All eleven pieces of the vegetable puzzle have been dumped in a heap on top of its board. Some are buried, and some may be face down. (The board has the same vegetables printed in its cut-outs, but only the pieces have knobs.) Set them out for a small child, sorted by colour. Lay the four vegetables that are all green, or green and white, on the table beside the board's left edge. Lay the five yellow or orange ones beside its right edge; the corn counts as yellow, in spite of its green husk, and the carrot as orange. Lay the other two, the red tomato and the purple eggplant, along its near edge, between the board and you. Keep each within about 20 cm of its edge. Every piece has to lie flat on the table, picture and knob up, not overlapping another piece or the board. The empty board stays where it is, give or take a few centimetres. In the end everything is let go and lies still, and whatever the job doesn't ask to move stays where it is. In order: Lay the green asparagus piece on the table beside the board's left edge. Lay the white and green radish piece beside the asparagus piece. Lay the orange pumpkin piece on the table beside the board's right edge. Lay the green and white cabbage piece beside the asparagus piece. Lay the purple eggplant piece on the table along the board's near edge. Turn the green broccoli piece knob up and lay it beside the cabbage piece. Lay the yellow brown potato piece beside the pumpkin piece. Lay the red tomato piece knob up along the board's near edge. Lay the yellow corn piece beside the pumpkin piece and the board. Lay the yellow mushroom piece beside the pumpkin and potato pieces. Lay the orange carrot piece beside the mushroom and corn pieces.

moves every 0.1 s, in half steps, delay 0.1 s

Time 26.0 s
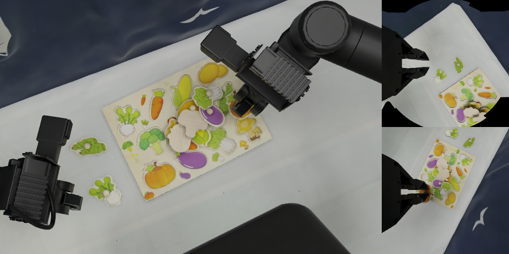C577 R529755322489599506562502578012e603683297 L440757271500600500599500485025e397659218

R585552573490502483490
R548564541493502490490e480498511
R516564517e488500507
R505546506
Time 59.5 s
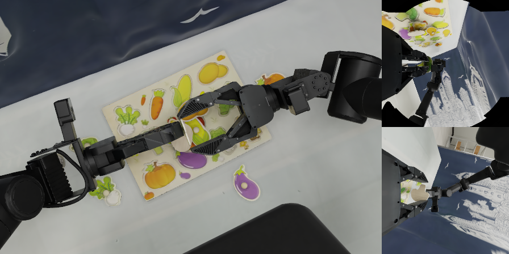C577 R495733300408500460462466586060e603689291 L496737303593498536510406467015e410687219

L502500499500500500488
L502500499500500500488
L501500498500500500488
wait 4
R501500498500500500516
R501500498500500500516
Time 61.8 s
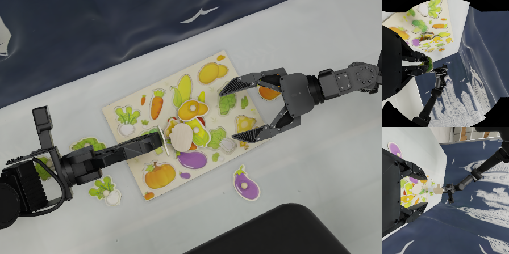C577 R516737311406526478474484595075e625670287 L484741297593512535522407471012e404680213

R561510528483534449500 L420522452484508562490
R556512529485534450500 L427518458484508562490
R551512532485534450500 L435516460484508562490
R551510533487534450500 L436512463486506563490e489468486
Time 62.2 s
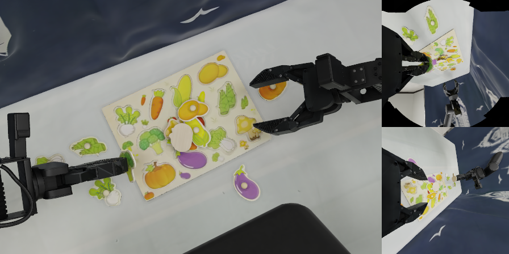C577 R529743317419559496497503600075e636652280 L467748287579556526561423482012e397667206

R549512533487534450500 L436512463486508563490e493480496
R549512533487534450500 L436514463484508562490
R546512534487532450500 L435518460484508562490
R545514538487532450500 L434518462485508560490
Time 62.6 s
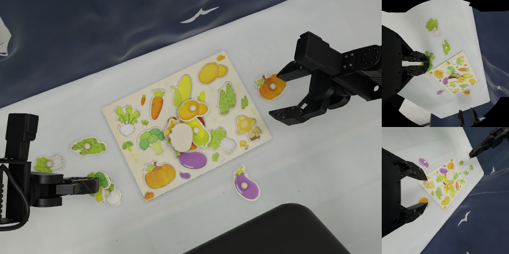C577 R542748323447585505527510596075e636649281 L452753279545588514589457487012e396663206

R550516544487532450500 L434540456483508560490
R555520547487534450500 L434558456483508560490
R557522548488530457500e431546559 L462568466487506538490
R558526546488526461500e434540548 L482572482493502519490
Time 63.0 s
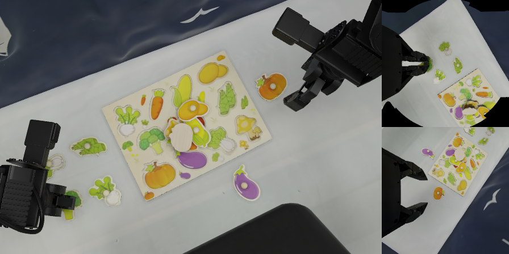C577 R555753330483598504552505585075e625654294 L438762271506600503599495485012e397664212

R543522531493520475500 L492554491496500507490
R529516521494512484500 L502536492
R516506511498506493500 L502516499e505516497
R503502503 L502506499e504512495
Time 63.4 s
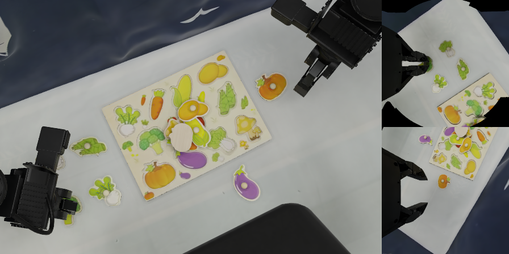C577 R563757336500600500563500578075e617659300 L437772269500600500599500485012e399669215

hold
hold
hold
hold
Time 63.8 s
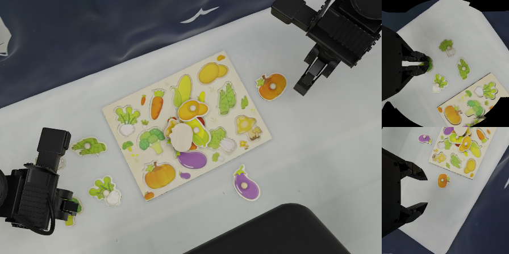C577 R563757336500600500563500578075e616660300 L437772269500600500599500485012e399670215

R487502496498498499460 L500498500500500500514
R471502492498498501460 L500498500500500500514
R435502479497500503460 L500488500500500500512
R408500471497500503477 L500476500500500500505
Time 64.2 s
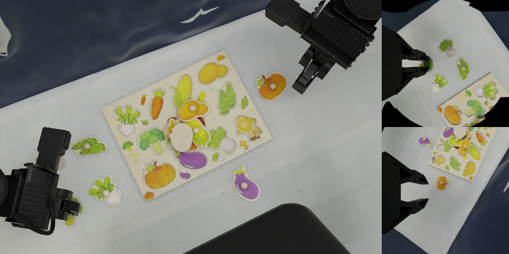C577 R559757335499600499563501578043e613661302 L437771269500600500599500485022e399669215

R380502463494498505489 L499448502
R367504462494498507500 L497428503
R362504458492500506500 L496438507
R364504459493500504500 L496456505
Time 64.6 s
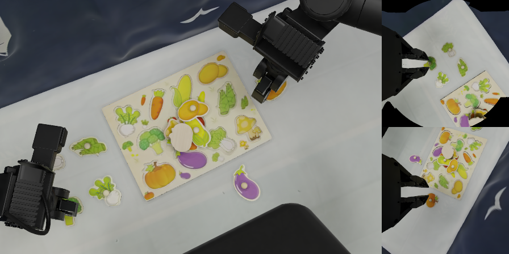C577 R532757326495600494563507577027e599665307 L437760269500600499599499485025e397666214

R375502464494498505500 L499478502
R387502465496498505500 L499492502
R423502478
R451502484498498501500
